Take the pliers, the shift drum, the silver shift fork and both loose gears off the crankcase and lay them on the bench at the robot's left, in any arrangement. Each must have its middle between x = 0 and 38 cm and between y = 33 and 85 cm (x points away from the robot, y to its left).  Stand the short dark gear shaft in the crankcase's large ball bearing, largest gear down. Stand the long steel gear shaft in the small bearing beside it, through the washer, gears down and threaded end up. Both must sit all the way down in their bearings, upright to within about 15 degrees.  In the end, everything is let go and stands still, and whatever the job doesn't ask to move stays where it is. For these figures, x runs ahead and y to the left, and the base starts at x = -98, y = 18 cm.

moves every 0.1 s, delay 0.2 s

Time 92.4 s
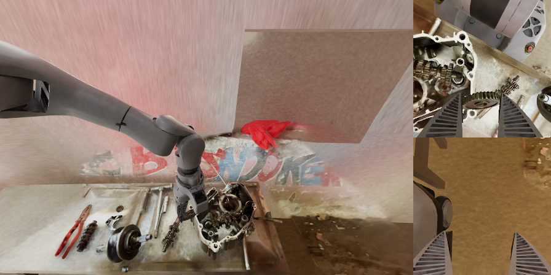C533 R608712276500599515600500501119e581596200 L481643333494600501412495453071e421502312 E500533

L440499529510499503490
L440498529510499503490
L441498529510499504490
L441498529510498504490
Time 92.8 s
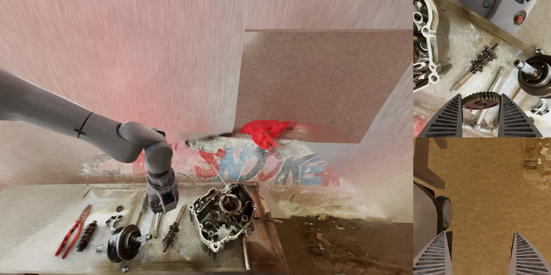C533 R608712276500599515600500501119e581596200 L454645342487598513413495451071e409500304 E500533

L439499529511499504490
L438499531511499504490
L438498531510498504490e469516469
L437498531510499504490e468521466
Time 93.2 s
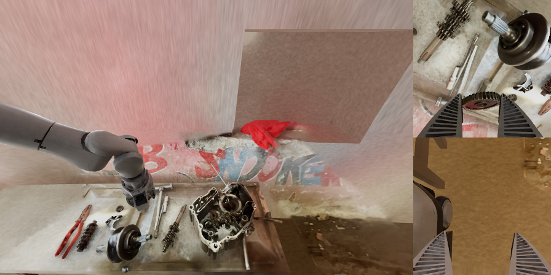C533 R608712276500599515600500501119e581596200 L428646351480595526414496450071e398501294 E500533

L434503524509498504490
L435502525510498504490
L436501529511498504490e482520475
L435502528511498505490e484523477
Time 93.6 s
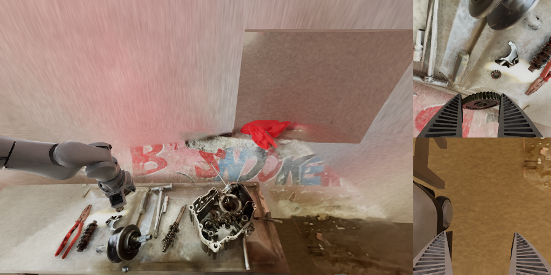C533 R608712276500599515600500501119e581596200 L402648361474589537415497448071e388508283 E500533

L437518521509498504490
L441531518507498504490
L461545512504499503490
L481557503e514535533
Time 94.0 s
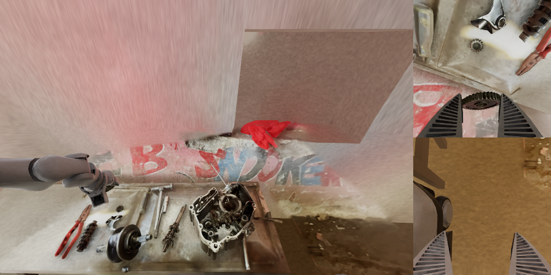C533 R608712277500599515600500501119e581596200 L377652372468581549416500446070e384516279 E500533

L494553496e513534526
L496545491
L498528497
L499516501
